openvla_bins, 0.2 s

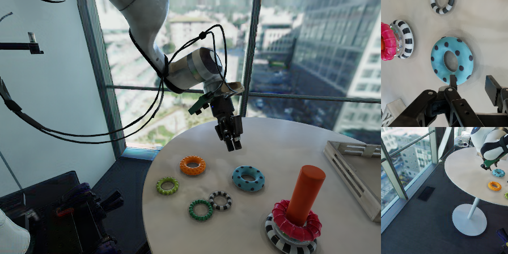R 144 66 624, 26 95 -15, -31 23 92, 42. Camera 432, 0 -88 -47

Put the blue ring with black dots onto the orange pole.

128 128 128 128 128 128 120
